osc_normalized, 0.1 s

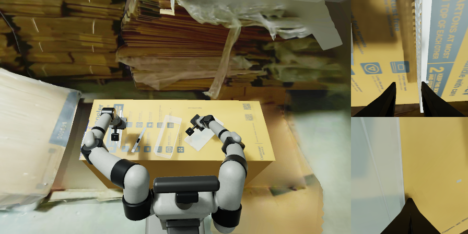R 576 -146 13, 31 3 -95, 68 69 25, 0. L 511 348 113, 27 0 -96, 5 100 1, 30. Camera -155 47 1221, 55 -3 -83, -2 -100 2

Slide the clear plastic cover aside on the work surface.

[-0.024, -0.033, -0.004, -0.005, 0.013, 0.000, 1.00, -0.051, -0.061, -0.015, 0.006, 0.048, -0.050, 0.31]
